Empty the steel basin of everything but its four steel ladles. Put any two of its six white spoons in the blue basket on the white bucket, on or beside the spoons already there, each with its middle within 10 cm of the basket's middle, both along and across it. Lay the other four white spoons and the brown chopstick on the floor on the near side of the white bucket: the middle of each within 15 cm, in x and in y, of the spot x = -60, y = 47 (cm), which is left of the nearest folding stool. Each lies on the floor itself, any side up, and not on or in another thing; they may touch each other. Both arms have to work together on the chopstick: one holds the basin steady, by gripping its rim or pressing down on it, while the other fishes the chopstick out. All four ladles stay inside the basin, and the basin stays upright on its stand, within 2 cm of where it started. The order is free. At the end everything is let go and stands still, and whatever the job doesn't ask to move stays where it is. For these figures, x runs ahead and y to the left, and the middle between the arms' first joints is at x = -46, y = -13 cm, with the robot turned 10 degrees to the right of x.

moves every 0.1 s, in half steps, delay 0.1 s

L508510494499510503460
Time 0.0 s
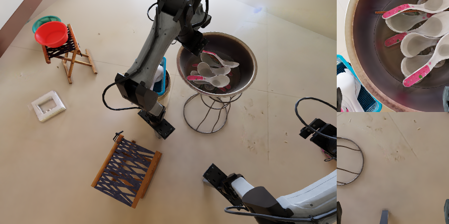C569 R621625273533589531570498429098 L524624371534588534570500429098

L515518489499522503460
L529534481498540505474
L543540473498556505495
L556544467499570503500
L564546466499576503500
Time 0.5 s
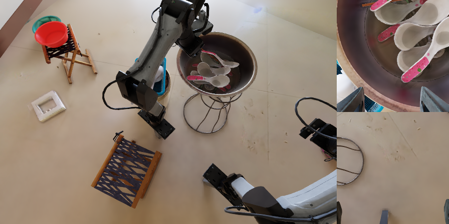C569 R621625273533589531570498429098 L526630368534591524555501416055

L566550467499580503500
L568550466499582503500
L562546467498578501500
L558542468499572498500
L549532472498560496500
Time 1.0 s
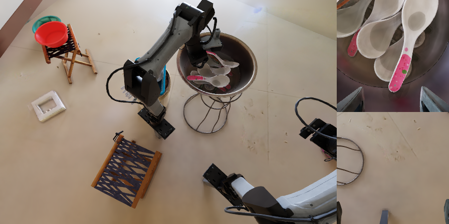C569 R621625273533589531570498429098 L536641363535594504512500401055

L542526475498550496500
L533516479498538496500
L527514482498532496500
L522508484496522495500
L516504487496514495500
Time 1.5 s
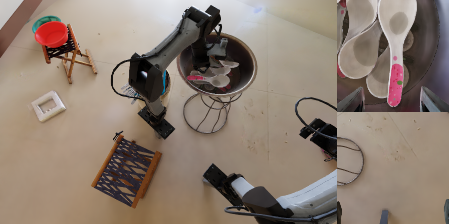C569 R621625273533589531570498429098 L540645360533594497491501400055

L514502487496510495500
L512500488495508493500
L512500488495506493500
L513500490495506493500
L509500492496504495500
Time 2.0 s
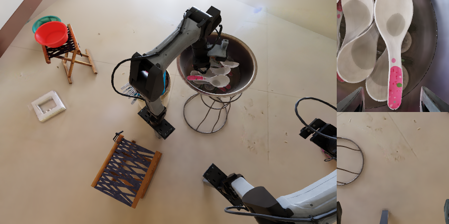C569 R621625273533589531570498429098 L541645360534594496488500401055

L508500494
L505502496
hold
hold
hold
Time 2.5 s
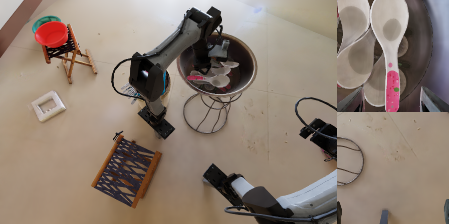C569 R621625273533589531570498429098 L542645359536593494487499401055

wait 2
L504526498505500502490
L508550499509500505490
L517576499513500505495
L522578510519496503500
L526564519521494498500
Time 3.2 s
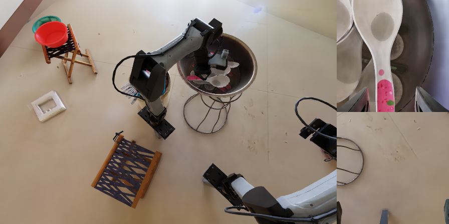C569 R621625273533589531570498429098 L543657356531595491483496402045

L526546526519492494500
L525524528518492492500
L522518525515492494500
L516512522512492497500
L510510518510494498500
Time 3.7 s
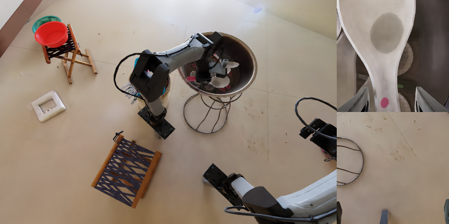C569 R621625273533589531570498429098 L547667356532595496483501401045

L504506515507494501500
L501504513505494502500
L498502512505494502500
L498500512505494502500
L496500511505494502500
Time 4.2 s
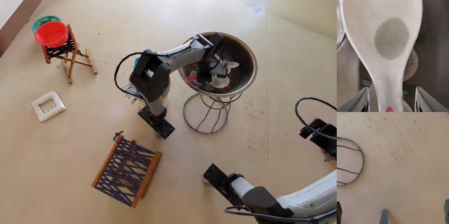C569 R621625273533589531570498429098 L548668357534594497484503401045

L496500511505494502500
L497500508503496503500
L498498505
L499498503
hold
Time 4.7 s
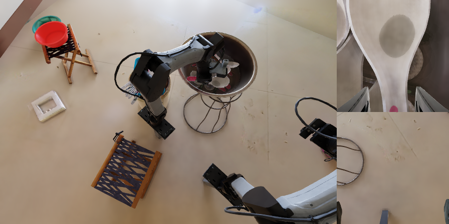C569 R621625273533589531570498429098 L548669358532595500486505401045

hold
hold
L500498500499500498463
L500498500500500500463
L500498500500500500481
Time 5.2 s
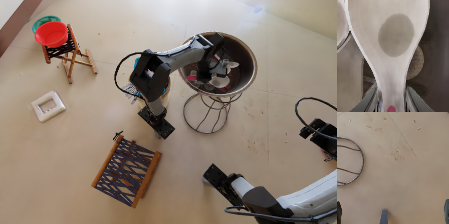C569 R621625273533589531570498429098 L548669359532595500486505401025

L500498500500500500484
L500498500500500500484
L500498500500500500484
L506478499
L513458499
L517426499
L514408498
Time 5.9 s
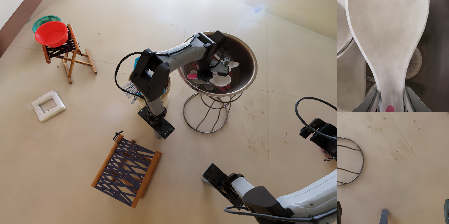C569 R621625273533589531570498429098 L550663359533594501486506401025

L503394497
L492390492
L486402488494498507490
L480418485493500509490
L479458483491500510490
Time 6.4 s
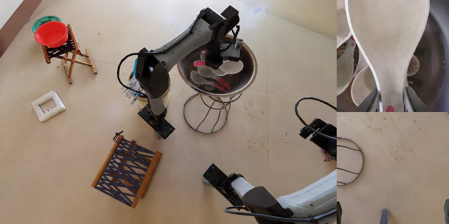C569 R621625273533589531570498429098 L553639360537593504486509401025

L480488485491500510490
L484508487493500509490
L491510493496500506490
L497506497
L500506500
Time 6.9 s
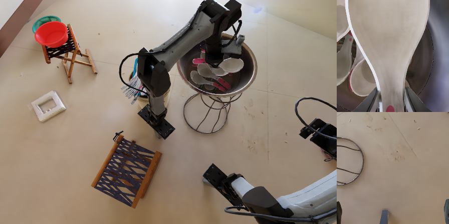C569 R621625273533589531570498429098 L551637359533594501486506401025

L500506500
L500504500
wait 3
L483502521497490499490
L467500540497482499490
L438496574495468498490
L417492597494458496490
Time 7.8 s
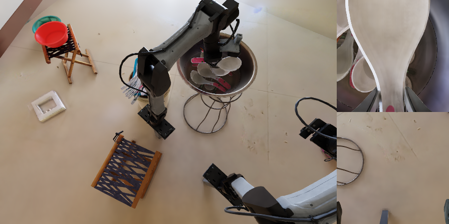C569 R621625273533589531570498429098 L546638364532595503494505400025

L403488607494452492490
L399482609495450489490
L394476602498450486490
L390474599500452485490
L380480586500452485490
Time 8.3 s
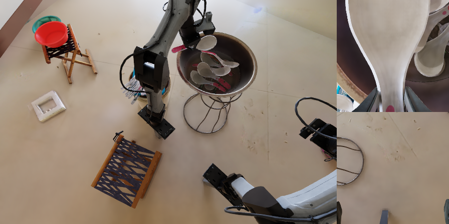C569 R621625273533589531570498429098 L522637387531594513534502406025

L375486578502450484490
L372512562497448484490
L375534554495446483490
L387572540488444483490
L396596532484444483490
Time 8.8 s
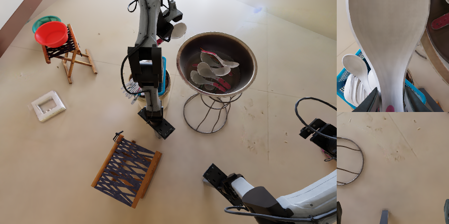C569 R621625273533589531570498429098 L497641397529594520565496424025

L413616525484446483490
L422622525487446484490
L437626525492452486490
L449626528497456488490
L466608532504466489490
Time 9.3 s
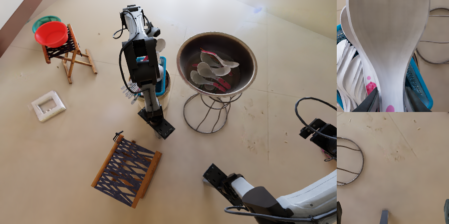C569 R621625273533589531570498429098 L478670396528595513588480456025

L477588532508472492490
L486560534513480494490
L489544531513484494490
L492528527511488495490
L494522522508492494490
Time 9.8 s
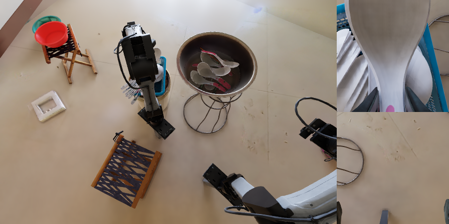C569 R621625273533589531570498429098 L476685398528595516592479467025

L496516517508494494490
L498512512506494493490
L499506507506496493490
L497502508504496494490
L499500507504496494490
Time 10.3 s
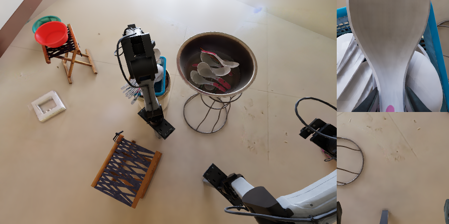C569 R621625273533589531570498429098 L475688400527594518593479468025

L498498505504498494490
L500498504504498494490
L500500504502498495490
hold
hold
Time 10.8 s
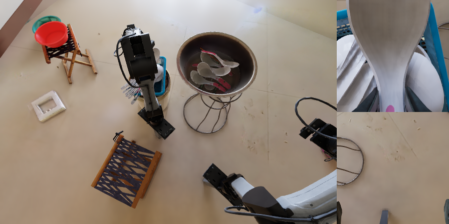C569 R621625273533589531570498429098 L475688400528594520593478469025

hold
hold
L500498500500500500521
L500500500500500500521
L500500500500500500517
